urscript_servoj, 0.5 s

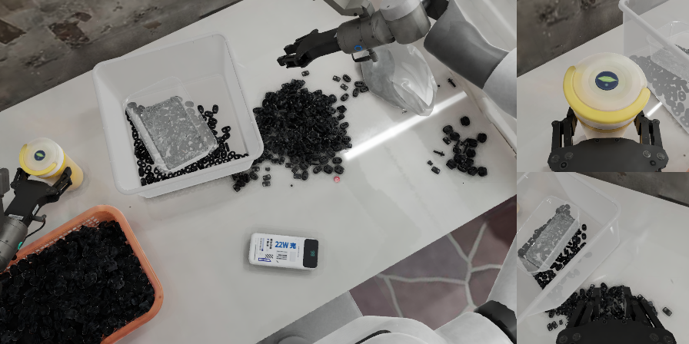R joints 80 60 -92 -77 83 36 26, 564 -264 189, 47 55 -69, 54 -80 -26, 28. L joints -54 56 79 -66 -68 -3 -26, 604 261 120, 69 -58 -43, -64 -76 0, 68. Camera 163 24 1016, 25 -14 -96, -49 -87 0
servoj([1.3966, 1.0459, -1.6044, -1.3372, 1.4450, 0.6199, 0.4477]) # right
rq_move(158) # right
servoj([-0.9378, 0.9757, 1.3762, -1.1520, -1.1794, -0.0553, -0.4606]) # left
rq_move(17) # left

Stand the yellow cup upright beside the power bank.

servoj([-0.9772, 1.1523, 1.3608, -1.4145, -1.1871, 0.0323, -0.4474]) # left
rq_move(161) # left
